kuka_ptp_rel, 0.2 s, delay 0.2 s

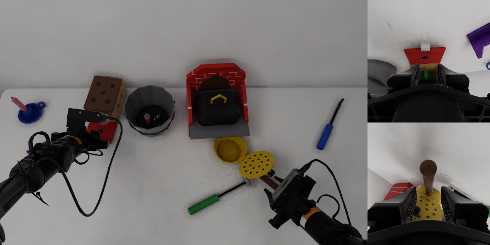R joints -1 92 -16 -36 -33 -20, 303 -236 63, 67 29 -68, -68 61 -41, 35. L joints -2 112 -59 2 6 2, 454 265 66, 59 -1 -81, 13 99 8, 34. Camera 143 -3 776, 44 0 -90, 0 -100 0

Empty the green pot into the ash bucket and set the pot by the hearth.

R: GRIP(35.5)
L: PTP_REL {A1 0.37, A2 3.00, A3 1.13, A4 0.74, A5 -8.58, A6 -0.35}
L: GRIP(34.1)
